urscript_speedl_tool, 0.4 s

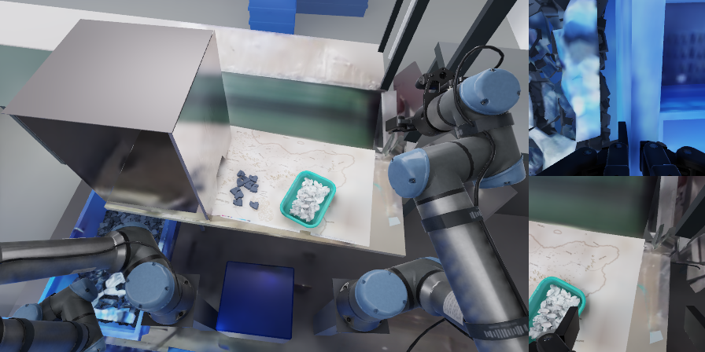R 379 602 511, 3 88 48, 100 -1 -4, 87. L -642 1173 85, 1 100 1, -13 1 -99, 9. Camera 1035, 0 85 52, 100 0 0

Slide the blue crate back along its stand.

speedl(in_tool([0.000, 0.000, 0.000, 0.00, 0.00, 0.00]), a=5) # right
rq_move(0) # right
speedl(in_tool([-0.006, -0.056, -0.005, 0.00, 0.00, 0.00]), a=5) # left
rq_move(255) # left
